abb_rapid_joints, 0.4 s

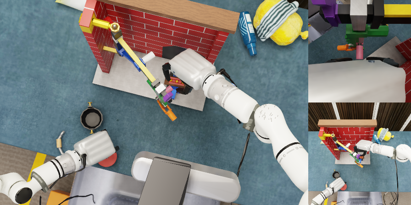R joints 75 -56 24 -82 27 -17 -82, 445 -15 279, -38 31 -87, 62 78 1, 28, tips -13 75 128, -11 126 134, -17 90 80, -35 89 75, -54 94 72. L joints -19 -77 -6 -111 87 38 57, 231 153 48, -19 -17 -97, 66 -75 1, 44, tips 20 63 131, 23 127 137, 24 86 78, 40 87 71, 58 93 65. Camera 195 -17 1360, 17 4 -98, 21 -98 0
T_ROB_R: MoveAbsJ [74.8,-56.2,23.8,-82.1,26.7,-16.6,-81.8], vmax, fine, tool0;
T_ROB_R: g_MoveTo 28.1;
T_ROB_R: Set_thumb [-12.9,75.0,128.5];
T_ROB_R: Set_index [-11.4,125.6,134.3];
T_ROB_R: Set_middle [-17.1,89.7,80.4];
T_ROB_R: Set_ring [-34.9,89.0,75.3];
T_ROB_R: Set_little [-54.0,94.4,72.2];
T_ROB_L: MoveAbsJ [-18.8,-77.3,-6.3,-110.9,86.8,37.5,57.3], vmax, fine, tool0;
T_ROB_L: g_MoveTo 44.0;
T_ROB_L: Set_thumb [20.4,63.2,130.6];
T_ROB_L: Set_index [23.4,127.4,137.0];
T_ROB_L: Set_middle [23.7,85.7,78.5];
T_ROB_L: Set_ring [40.5,87.0,70.9];
T_ROB_L: Set_little [58.1,93.5,64.6];

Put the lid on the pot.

T_ROB_R: g_MoveTo 34.2;
T_ROB_R: Set_thumb [-12.9,75.6,128.3];
T_ROB_R: Set_index [-11.4,125.1,134.1];
T_ROB_R: Set_middle [-17.2,89.7,80.5];
T_ROB_R: Set_little [-54.0,94.4,72.1];
T_ROB_L: MoveAbsJ [-19.2,-80.6,-5.2,-106.4,89.7,37.5,55.3], vmax, fine, tool0;
T_ROB_L: g_MoveTo 40.8;
T_ROB_L: Set_thumb [20.4,63.1,130.6];
T_ROB_L: Set_ring [40.4,87.0,70.8];
